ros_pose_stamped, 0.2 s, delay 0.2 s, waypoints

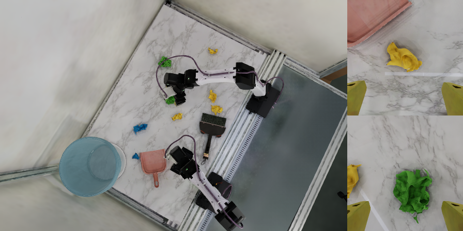R 431 -43 65, 21 37 -90, 83 -55 -3, 81. L 227 237 71, 23 0 -97, 0 -100 0, 81. Camera 282 197 1344, 7 -12 -99, -87 -49 0
right_pose: {position: {x: 0.4307, y: -0.0431, z: 0.0651}, orientation: {x: -0.862, y: -0.458, z: -0.185, w: 0.117}}
right_gripper: {position: 0.0814}
left_pose: {position: {x: 0.2268, y: 0.2365, z: 0.0714}, orientation: {x: -0.993, y: 0.000, z: -0.115, w: 0.001}}
left_gripper: {position: 0.0812}

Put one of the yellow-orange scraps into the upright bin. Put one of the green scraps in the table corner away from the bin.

right_pose: {position: {x: 0.4349, y: -0.0462, z: 0.0458}, orientation: {x: -0.869, y: -0.445, z: -0.191, w: 0.102}}
right_gripper: {position: 0.0808}
left_pose: {position: {x: 0.2288, y: 0.2378, z: 0.0484}, orientation: {x: -0.994, y: 0.004, z: -0.111, w: 0.003}}
left_gripper: {position: 0.0811}
